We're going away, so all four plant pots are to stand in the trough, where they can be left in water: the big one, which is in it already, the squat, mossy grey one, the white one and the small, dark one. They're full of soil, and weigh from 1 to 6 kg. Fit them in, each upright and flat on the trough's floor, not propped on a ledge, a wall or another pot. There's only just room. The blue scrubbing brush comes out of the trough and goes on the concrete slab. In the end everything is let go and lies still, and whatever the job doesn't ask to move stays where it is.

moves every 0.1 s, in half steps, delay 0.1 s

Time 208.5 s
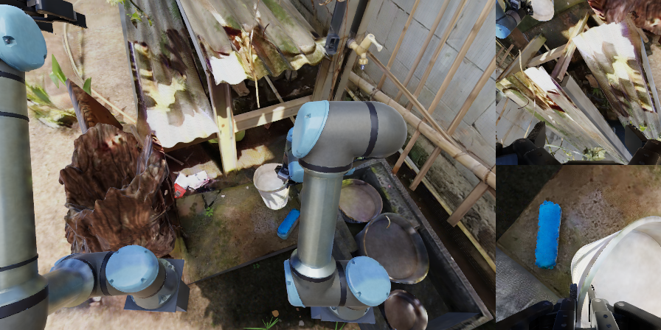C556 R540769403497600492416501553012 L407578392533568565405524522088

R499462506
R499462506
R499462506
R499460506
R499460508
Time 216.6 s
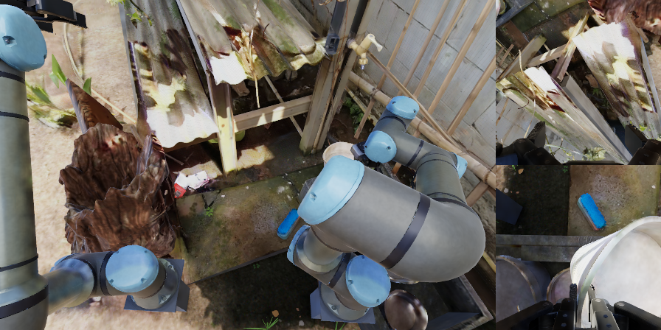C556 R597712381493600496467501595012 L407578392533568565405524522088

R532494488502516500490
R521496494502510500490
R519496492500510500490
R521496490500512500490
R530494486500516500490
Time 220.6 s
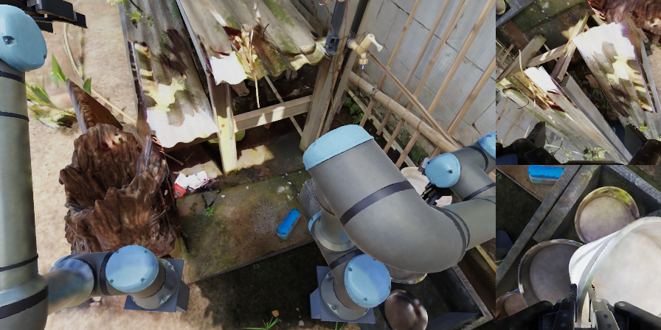C556 R639710351493600504559501581013 L407578392533568565405524522088

R524494475500518498490
R524494475500516500490
R524494475500516500490
R519494480502514498490
R517496483502514498490
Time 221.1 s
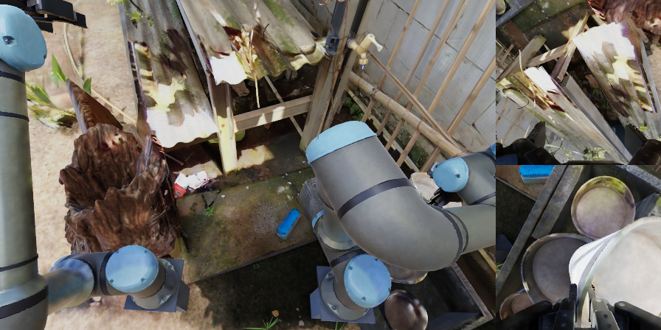C556 R644709345493600505569501573013 L407578392533568565405524522088

R518496478502514498490
R524494473500516500490
R522494474500516500490
R520494474500516500490
R520496476500514498490
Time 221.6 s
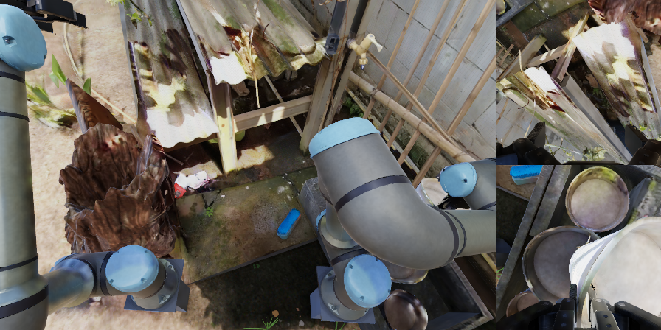C556 R648709340494600505577501564013 L407578392533568565405524522088

R518494476500514498490
R518494474500514498490
R519494472500516498490
R519496470500516498490
R517496472500516498490
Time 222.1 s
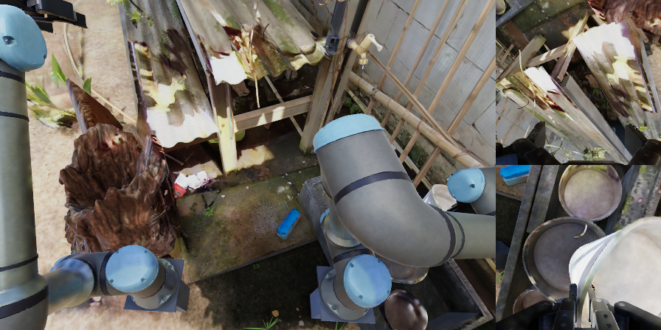C556 R651708334495600506583501556013 L407578392533568565405524522088

R519494470502516498490
R515494481502510500490
R515494481502510500490
R514496479500510500490
R519494470500514498490
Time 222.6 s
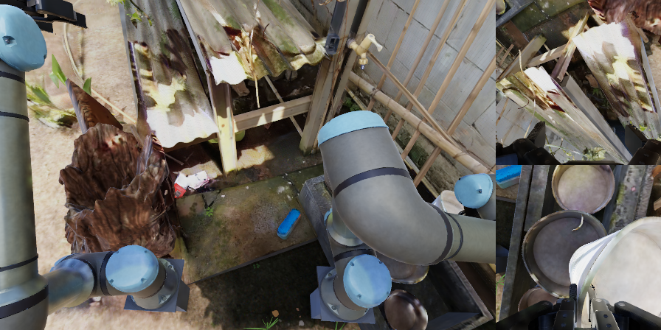C556 R654708328495600507588501547013 L407578392533568565405524522088

R519494470500514498490
R519494470500514498490
R519494470500514498490
R519494472500512498490
R519494472500512498490
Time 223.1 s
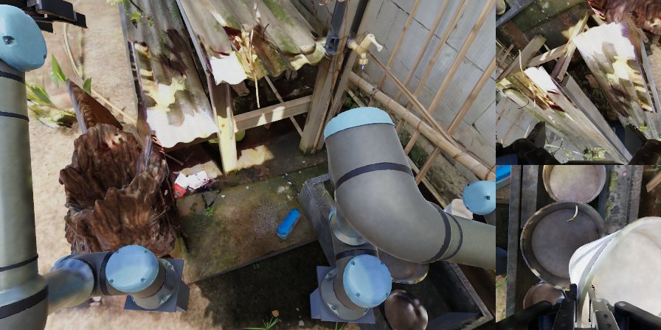C556 R657708322496600507593501538013 L407578392533568565405524522088

R521496472500512498490
R521496470500512498490
R521498470500512498490
R521496470500512498490
R521498470500512498490
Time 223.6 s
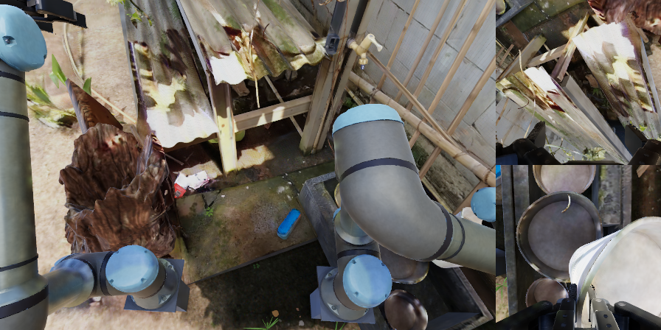C556 R660708316496600507596501529013 L407578392533568565405524522088

R521496470500512498490
R519498472500510498490
R519502472500510498490
R519506472500508498490
R519508470500510500490
